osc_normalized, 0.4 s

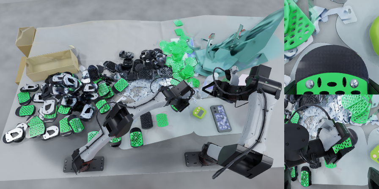R 248 -309 272, 47 52 -71, 0 -81 -59, 89. L 302 -224 59, 24 -47 -85, -85 -52 5, 65. Camera -103 11 924, 47 -1 -88, -4 -100 -1

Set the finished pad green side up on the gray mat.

[0.005, 0.006, 0.010, 0.013, -0.016, 0.003, -0.82, -0.001, -0.007, -0.086, -0.009, 0.000, -0.008, -0.05]
